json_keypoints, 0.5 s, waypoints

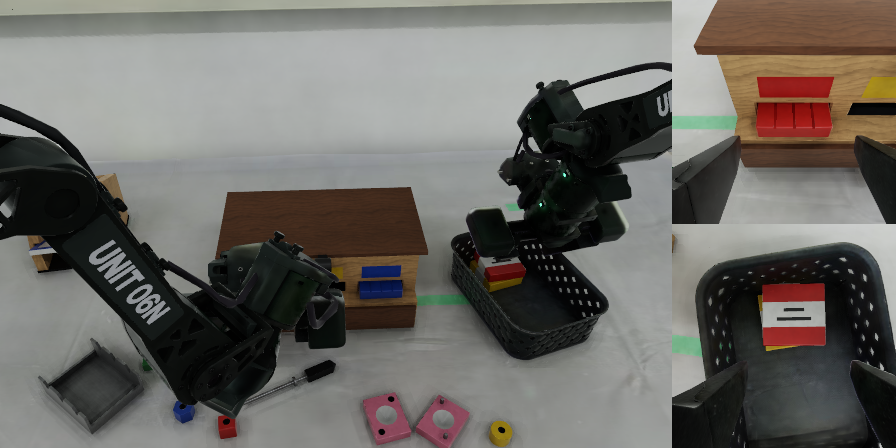R 415 -245 86, 36 5 -93, 14 -99 0, 65. L 345 93 81, 84 0 -54, -1 -100 0, 68. Camera -105 30 561, 78 -4 -62, -5 -100 0
{"right": {"points": [372.0, -251.2, 197.9, 409.3, -203.2, 86.0, 421.4, -287.4, 86.3]}, "left": {"points": [244.0, 93.6, 145.2, 344.9, 49.1, 80.7, 345.4, 136.9, 80.7]}}

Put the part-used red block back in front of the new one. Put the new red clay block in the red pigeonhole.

{"right": {"points": [390.9, -246.8, 147.8, 428.3, -199.4, 35.9, 440.2, -283.2, 36.3]}, "left": {"points": [269.7, 92.9, 128.9, 370.9, 49.7, 64.5, 371.4, 135.7, 65.0]}}
